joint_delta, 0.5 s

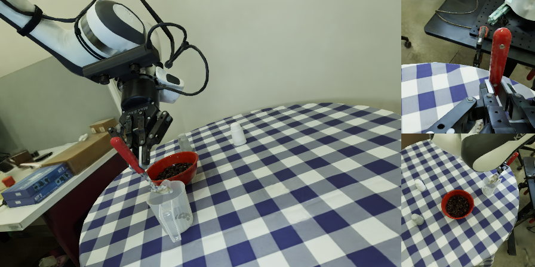R joints 29 26 -27 -115 -6 91 -19, 386 -45 183, -72 -28 -64, -36 93 0, 14. Camera 127 -376 326, 77 56 -31, 47 -83 -31

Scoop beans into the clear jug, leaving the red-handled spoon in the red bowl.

R510390496431517604533486
